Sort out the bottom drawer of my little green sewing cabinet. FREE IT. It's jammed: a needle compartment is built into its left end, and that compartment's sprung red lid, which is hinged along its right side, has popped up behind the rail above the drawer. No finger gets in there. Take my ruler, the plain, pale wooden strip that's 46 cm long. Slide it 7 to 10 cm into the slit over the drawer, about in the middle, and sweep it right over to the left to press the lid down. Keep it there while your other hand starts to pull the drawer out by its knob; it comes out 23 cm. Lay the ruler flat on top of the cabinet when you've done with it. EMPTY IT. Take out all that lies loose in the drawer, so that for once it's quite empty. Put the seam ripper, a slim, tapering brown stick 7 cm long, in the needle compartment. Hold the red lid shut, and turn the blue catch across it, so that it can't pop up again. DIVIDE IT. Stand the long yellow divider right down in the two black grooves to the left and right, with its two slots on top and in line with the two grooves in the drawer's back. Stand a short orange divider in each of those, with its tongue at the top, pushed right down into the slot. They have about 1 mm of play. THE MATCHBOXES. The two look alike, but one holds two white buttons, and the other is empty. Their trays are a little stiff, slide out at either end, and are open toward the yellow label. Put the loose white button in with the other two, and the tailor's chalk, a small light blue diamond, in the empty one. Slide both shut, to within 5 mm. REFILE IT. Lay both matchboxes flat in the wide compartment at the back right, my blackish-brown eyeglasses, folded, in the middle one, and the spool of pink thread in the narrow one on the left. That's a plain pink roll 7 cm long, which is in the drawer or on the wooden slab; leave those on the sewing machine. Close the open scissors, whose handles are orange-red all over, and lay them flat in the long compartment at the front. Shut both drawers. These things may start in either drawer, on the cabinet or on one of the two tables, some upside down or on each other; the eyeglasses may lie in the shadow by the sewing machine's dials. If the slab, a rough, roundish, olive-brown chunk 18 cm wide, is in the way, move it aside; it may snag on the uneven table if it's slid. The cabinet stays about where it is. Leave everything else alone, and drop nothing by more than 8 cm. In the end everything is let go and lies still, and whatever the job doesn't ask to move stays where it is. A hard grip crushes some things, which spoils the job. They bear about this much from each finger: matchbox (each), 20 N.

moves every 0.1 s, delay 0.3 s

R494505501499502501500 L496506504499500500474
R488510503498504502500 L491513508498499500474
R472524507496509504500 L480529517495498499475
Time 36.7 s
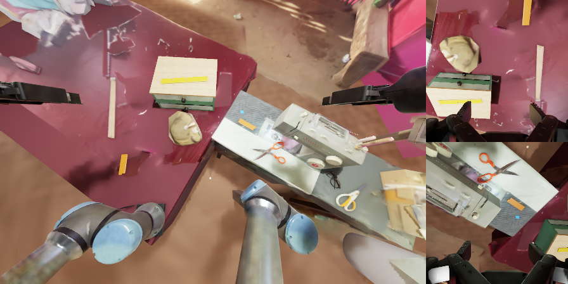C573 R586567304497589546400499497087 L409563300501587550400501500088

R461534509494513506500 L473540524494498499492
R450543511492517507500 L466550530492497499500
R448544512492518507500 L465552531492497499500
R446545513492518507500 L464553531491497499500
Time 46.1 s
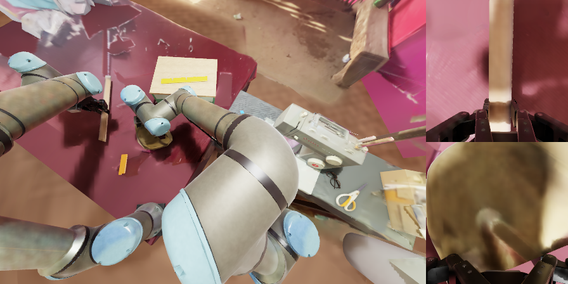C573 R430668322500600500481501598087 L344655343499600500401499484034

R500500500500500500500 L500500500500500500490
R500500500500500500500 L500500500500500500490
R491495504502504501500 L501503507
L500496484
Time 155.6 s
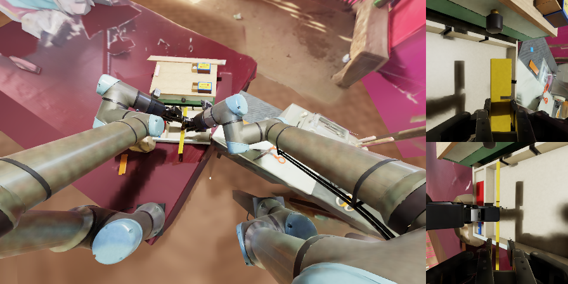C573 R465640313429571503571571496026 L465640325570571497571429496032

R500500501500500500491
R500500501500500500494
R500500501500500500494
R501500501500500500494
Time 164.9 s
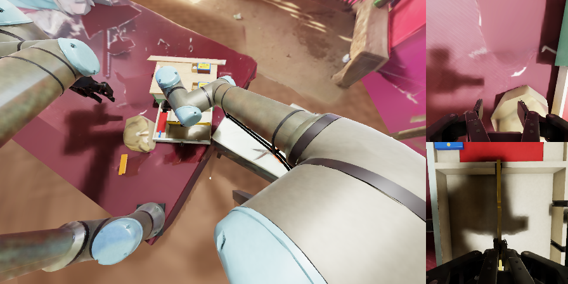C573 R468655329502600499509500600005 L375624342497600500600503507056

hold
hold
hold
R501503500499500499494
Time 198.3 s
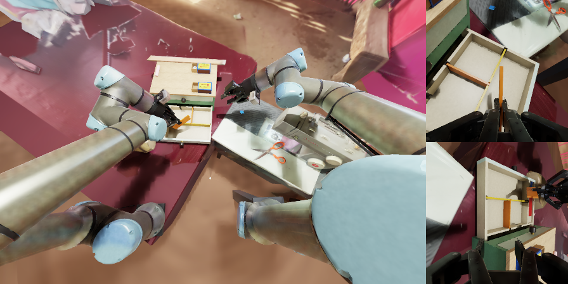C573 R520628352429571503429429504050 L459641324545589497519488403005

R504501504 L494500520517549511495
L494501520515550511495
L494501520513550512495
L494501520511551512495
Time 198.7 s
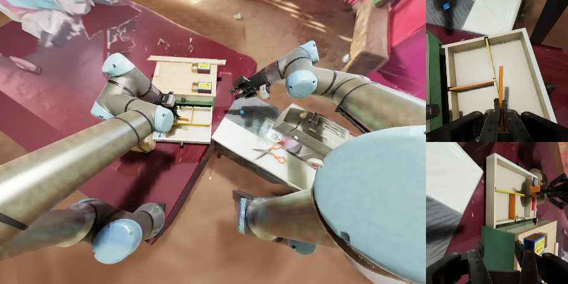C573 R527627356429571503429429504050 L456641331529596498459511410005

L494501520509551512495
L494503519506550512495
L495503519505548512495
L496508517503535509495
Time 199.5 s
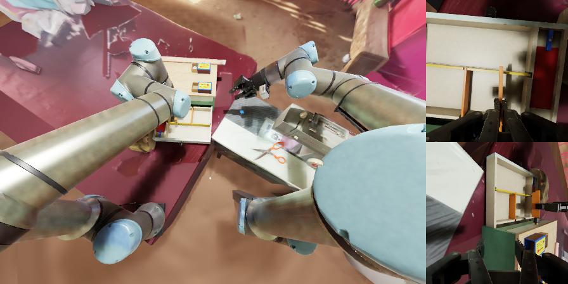C573 R527627356429571503429429504050 L452645344501600500400501502005

L501503500
L501500500
hold
hold
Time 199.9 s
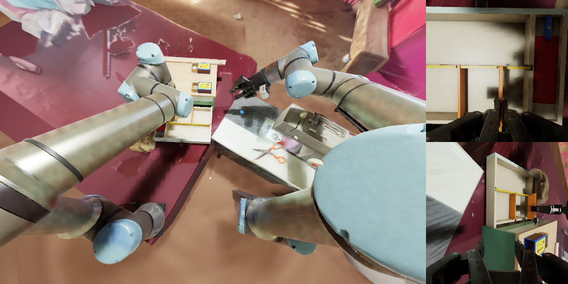C573 R527627356429571503429429504050 L452648346500600499400500505005

hold
L501499500
L502498501500499500495
L502500501
L501501501
L501503500
L500504500
L500503500
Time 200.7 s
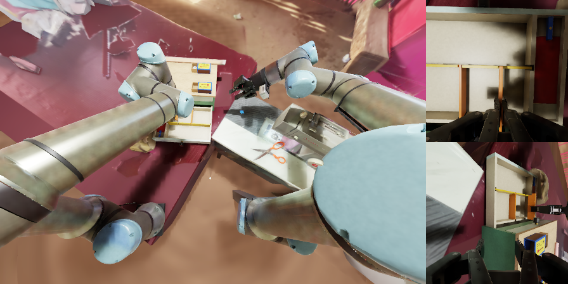C573 R527627356429571503429429504050 L452648346500600500400500504005

L500502500
hold
hold
L499500500
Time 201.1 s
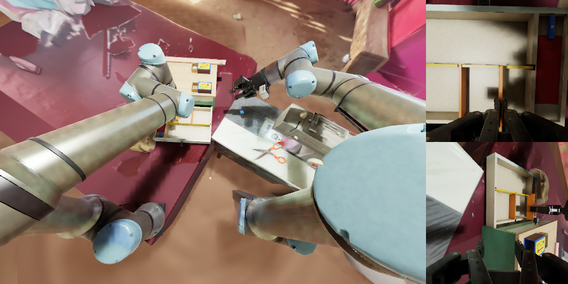C573 R527627356429571503429429504050 L452649346500600500400500504005

L499498500500501499495
L499500500
L500502500
L500503501
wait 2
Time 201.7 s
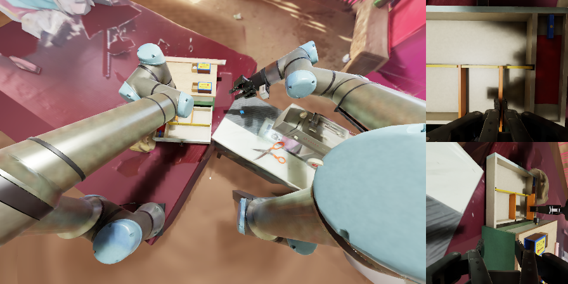C573 R527627356429571503429429504050 L452649346501600500400501505005

hold
hold
L500501500
L500503500
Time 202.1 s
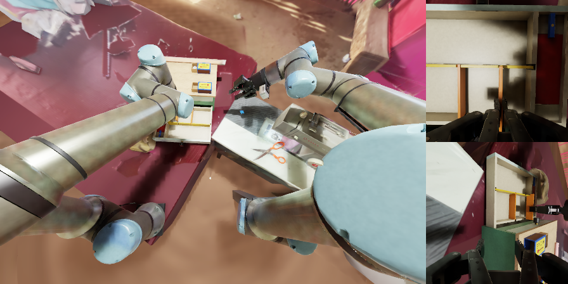C573 R527627356429571503429429504050 L452649346501600500400501505005

L500504500
L500505499
L500505499
L500506499
L500505500
L500505500
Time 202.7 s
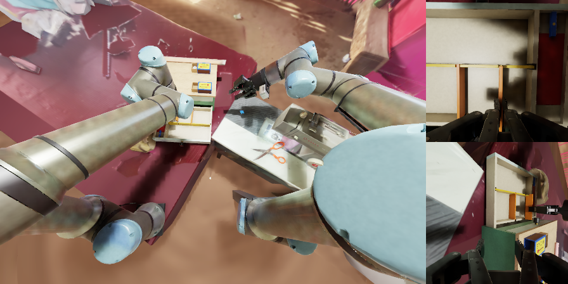C573 R527627356429571503429429504050 L452651346501600500400501505005

L500503500
hold
hold
hold
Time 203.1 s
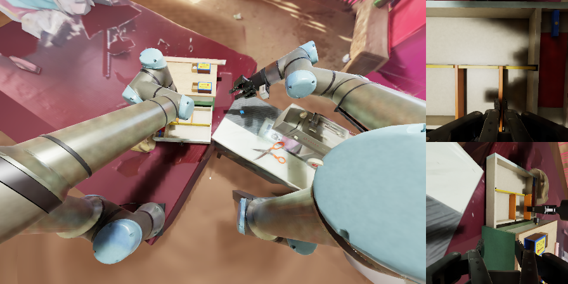C573 R527627356429571503429429504050 L452653346501600500400501505005

L500503500
L500505500
L500507500
L500507500
L500507500
L500507500
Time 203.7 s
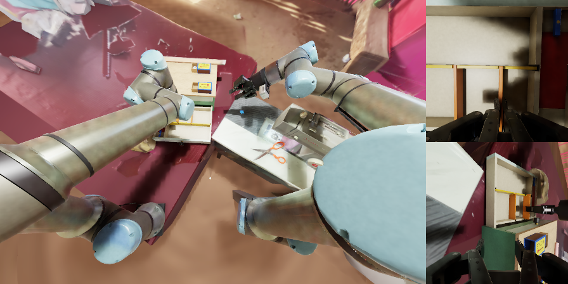C573 R527627356429571503429429504050 L452654346501600500400501505005

L500506500
L500506500
L500504500
hold
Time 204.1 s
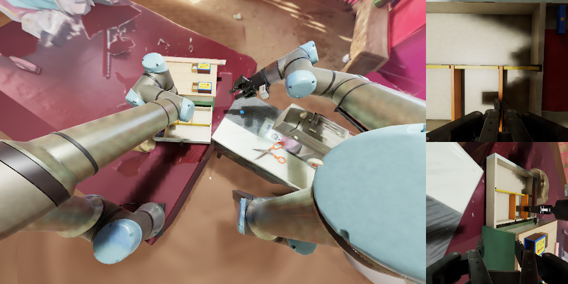C573 R527627356429571503429429504050 L452657346501600500400501505005

hold
hold
R503504500496504497494 L500503500
R506508500492509494494 L500506500
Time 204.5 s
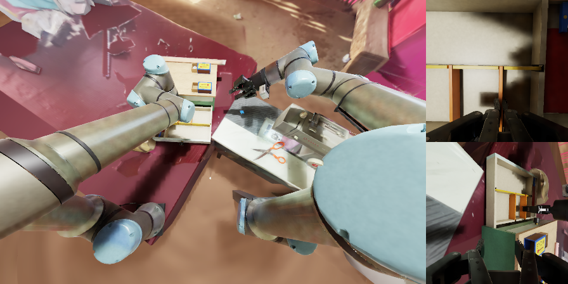C573 R527627356429571503429429504050 L452657346501600500400501505005

R514519500482520487494 L500505500500500500514
R520527500476529483500 L500502500500500500511
R525534500473538479500 L500500500500500500511
R527535500474541477500
R527536499477544476500
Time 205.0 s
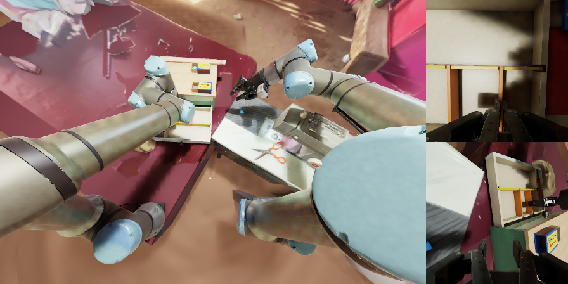C573 R531633356440580503425443532044 L452659346501600500400501505016

R527536499480546476500
R527536500486547476500
R527537499488548476500
R523535499492541479500
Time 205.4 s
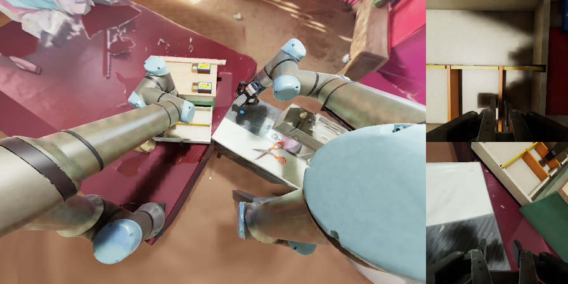C573 R541645356468595502445480581044 L452659346501600500400501505016

R519532500495535482500
R511525501499519490500
R505521500500509496500
R501511499
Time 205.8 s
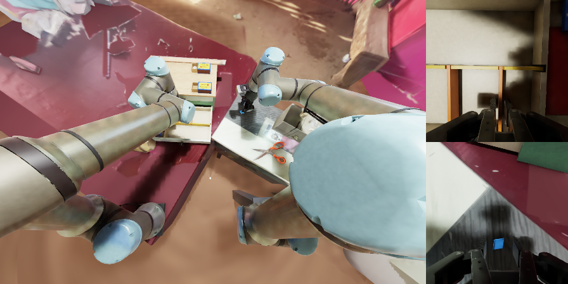C573 R549658356496600500493500600044 L452659346501600500400501505016

R501505499
hold
hold
L500496500
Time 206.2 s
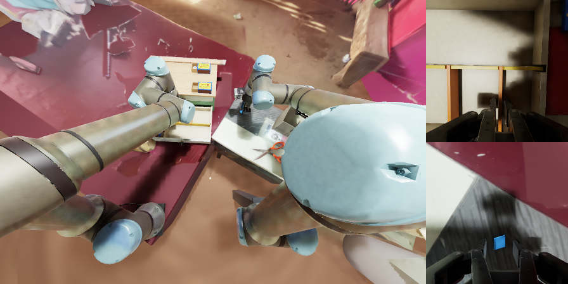C573 R550663356499600500501500600044 L452659346501600500400501505016

L500492500
L500488500
L501486501
L501477501
L501468501
L502447503501499499500
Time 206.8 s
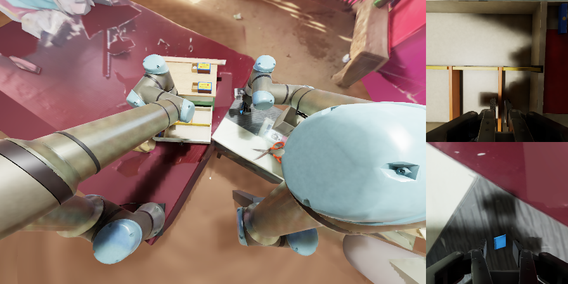C573 R551663356499600500501500600044 L452656346500600499400500505016

L503434505500497500500
L513430519500486500540
L521438531500475500540
L532454546501462500540
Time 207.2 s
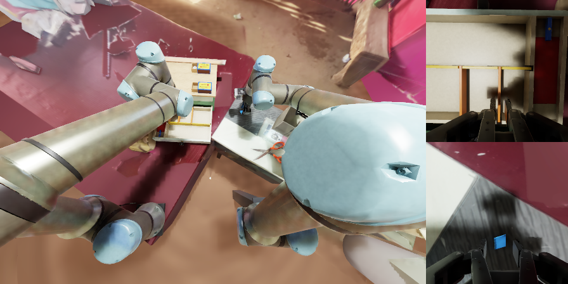C573 R551663356499600500501500600044 L453640346501600499400501504016

L536465553500456500532
L540476559500452500519
L541478560500451500506
L541482559500451500500
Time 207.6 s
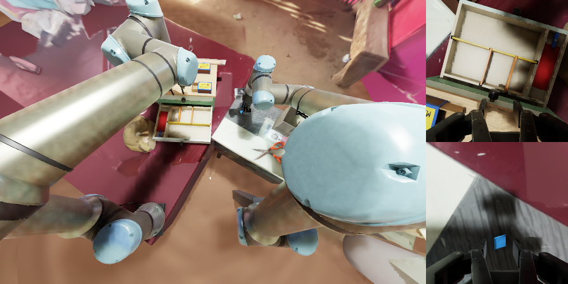C573 R551663356499600500501500600044 L462621361501600500407501463056

L541481560500451500500
L540486558500452500500
L540489557499453500500
L530508542499464500500
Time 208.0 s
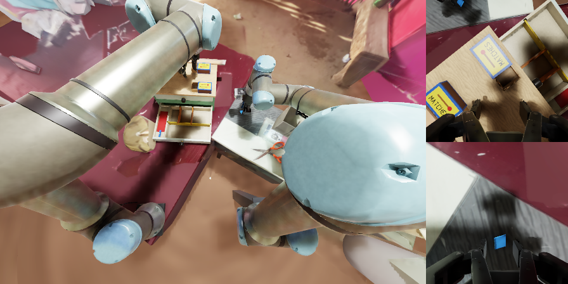C573 R551663356499600500501500600044 L477614383501600500446501416062

L520522529500476500500
L508529511500490501500
L504521506500496500500
L501511500
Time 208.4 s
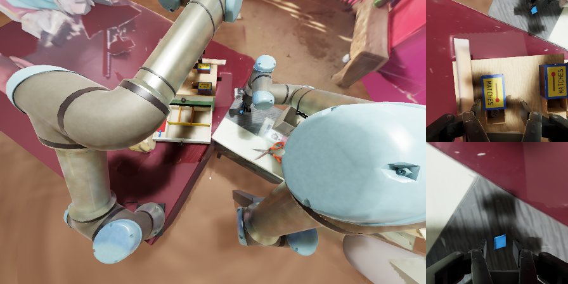C573 R551663356499600500501500600044 L488615399501600499492499400062

L501505500
hold
hold
hold
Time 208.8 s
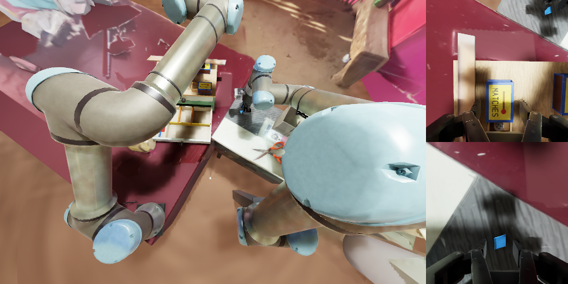C573 R551663356499600500501500600044 L490621400501600500495500400062

L500505500
L500510499
L500514499
L500512499
L501509500
L500509499
L500504500501500500486
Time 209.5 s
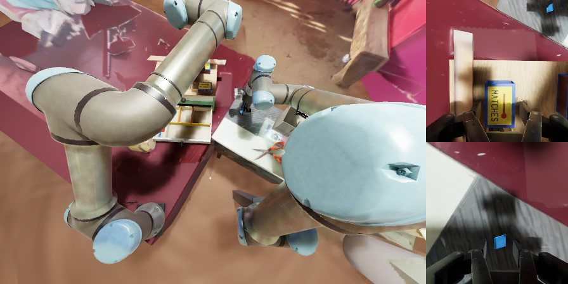C573 R551663356499600500501500600044 L490625400500600499495499400062

L500501499501500500486
L501497500501500500486
L501498499
hold
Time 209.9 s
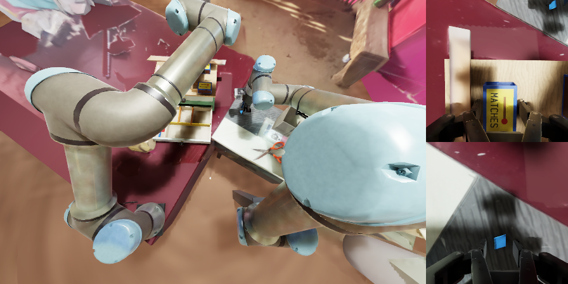C573 R551663356499600500501500600044 L489628400500600500495500400056

hold
hold
hold
hold
hold
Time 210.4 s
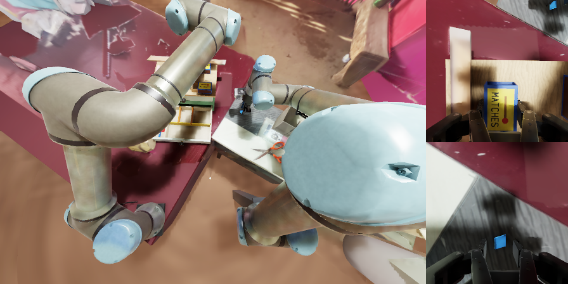C573 R551663356499600500501500600044 L490628400500600500495500400049

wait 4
L500498500
L500495500
L500496500
L500497501
hold
hold
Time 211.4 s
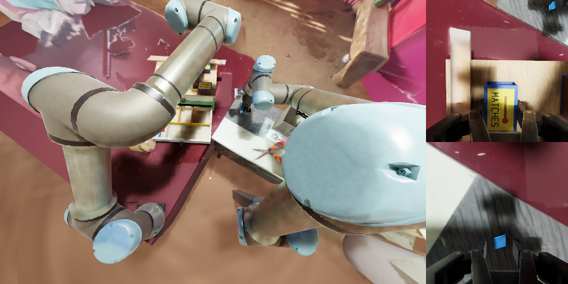C573 R551663356499600500501500600044 L490627400500600500495500400049

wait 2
L500496500
L500492500
L500488500
L500486501
L500473500
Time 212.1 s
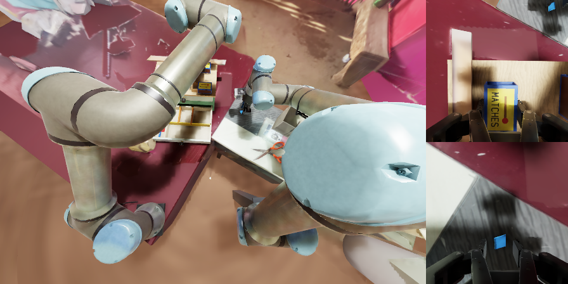C573 R551663356499600500501500600044 L490625400500600500495500400049

L500459500
L499458477500516500500
L498466454500531500500
L496486431499544500500
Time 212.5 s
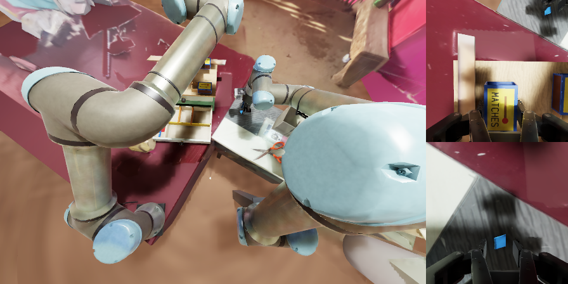C573 R551663356499600500501500600044 L490615400501600500495500400049

L497497428500546500500
L496512425500548500500
L496512425501549500500
L496514426500549500500
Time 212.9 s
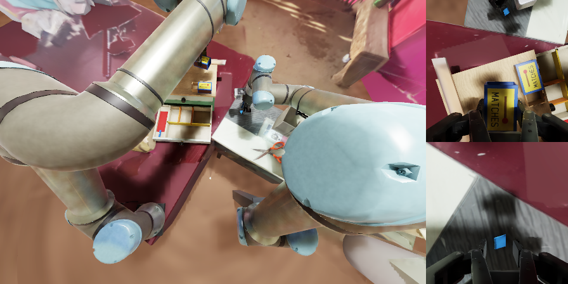C573 R551663356499600500501500600044 L488608380500600499451500413049

L497515426500548500500
L497525431500547500500
L496534434500545500500
L497553459500533500500
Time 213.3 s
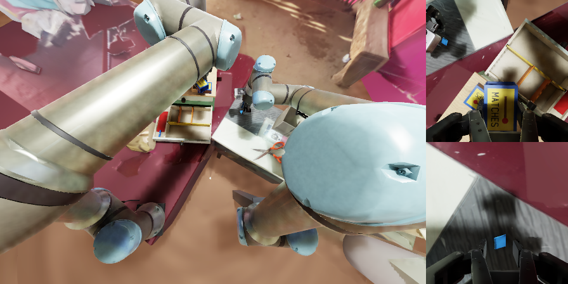C573 R551663356499600500501500600044 L487612356500600500413500451049

L499565480500522500500
L500567503500509500500
L500561508499504500500
L500543510
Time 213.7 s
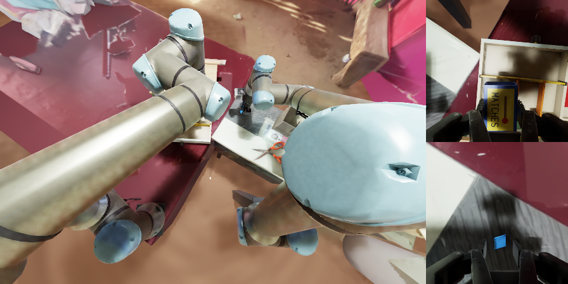C573 R551663356499600500501500600044 L486630336500600500400500502049

L500531506
L500513502
L499507501
hold
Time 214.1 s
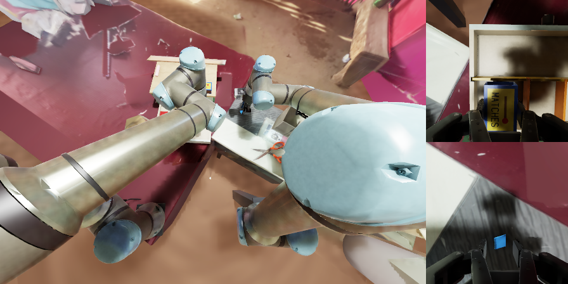C573 R551663356499600500501500600044 L486647339500600500400500505049

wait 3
L500502504
L500502510
L501501515
L501501517
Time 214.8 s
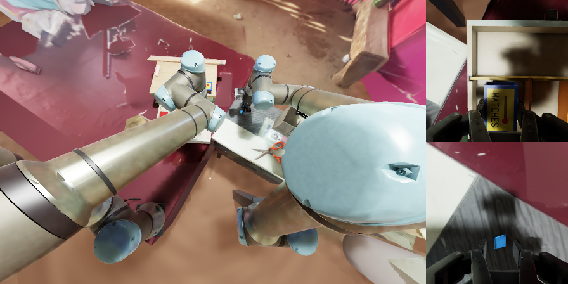C573 R551663356499600500501500600044 L486649339500600499400500505049

L501501517
L501502517
L501501513
L501501510
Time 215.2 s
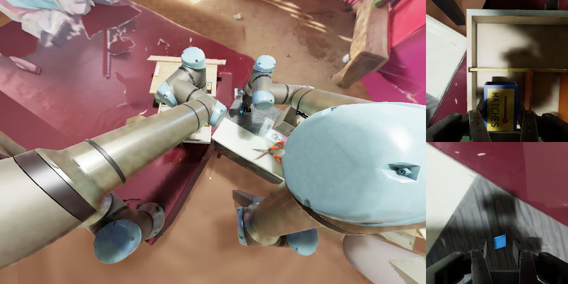C573 R551663356499600500501500600044 L486649345500600499400500505049

L501500508
L501500508
L500500505
L500500503
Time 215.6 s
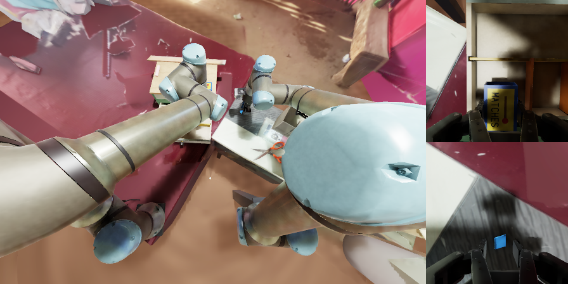C573 R551663356499600500501500600044 L486650349500600499400500505049

hold
hold
hold
hold
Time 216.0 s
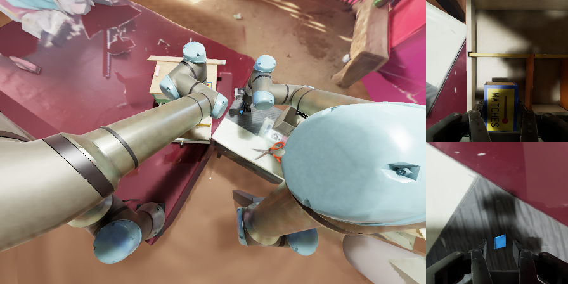C573 R551663356499600500501500600044 L486650350500600499400500505049

L497499495
L495499489
L485498483
L479497481
L481502486
L488507492
L496513498
L498516498
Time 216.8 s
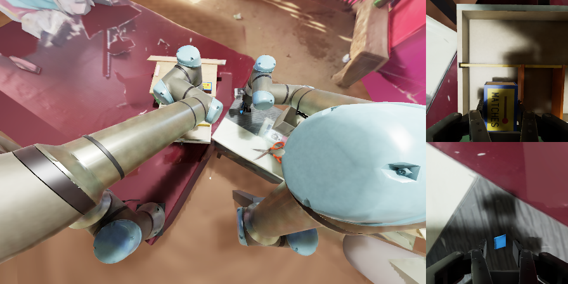C573 R551663356499600500501500600044 L480649344500600499400500505049

L500516499
L500514499
L500508499499500500506
L500504499499500500506
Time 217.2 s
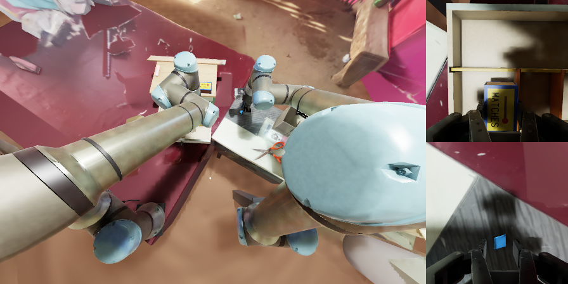C573 R551663356499600500501500600044 L479654343500600499400500505049

L500501499500500500506
hold
hold
hold
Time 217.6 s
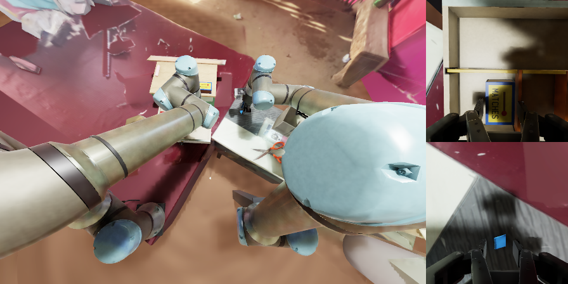C573 R551663356499600500501500600044 L479656343500600499400500505055

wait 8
R500505501500499500500
R500510501500497500500
R500513501499497500500
R500513500
R500508500499499500460
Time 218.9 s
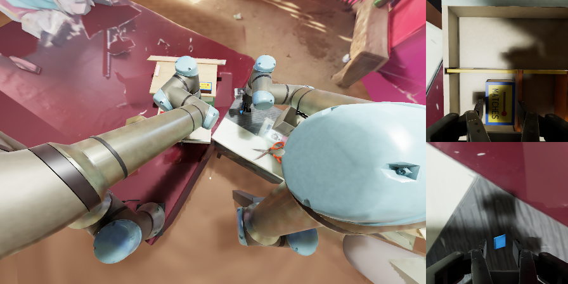C573 R551664356499600500500500600044 L479656343500600499400500505055

R500504500500499499460
R500501499500499499460
R499501499500500500473
R499502499500500500481
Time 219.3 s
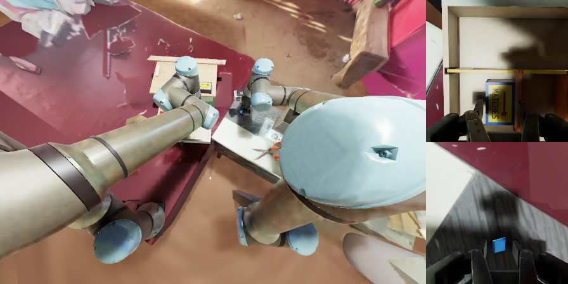C573 R551667356499600500498500600026 L479656343500600499400500505055

R499501500500500500481
R500501500500500500481
hold
hold
